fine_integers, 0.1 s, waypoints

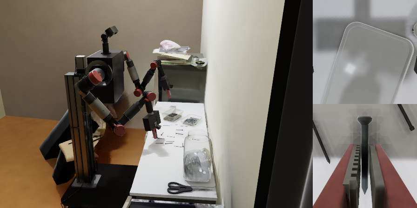R 342 -147 32, 19 -3 -98, -38 -92 -5, 6. L 401 412 139, 33 1 -94, 2 -100 0, 70. Camera 517 -1775 859, -10 93 -34, 99 10 0
34184,-14653,3180,-30573,6166,-3094,622,40144,41206,13905,-30892,-251,-5301,7000

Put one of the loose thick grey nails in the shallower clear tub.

45770,-379,4180,-28971,-589,-5780,0,40154,41199,13899,-30888,-284,-5305,7000
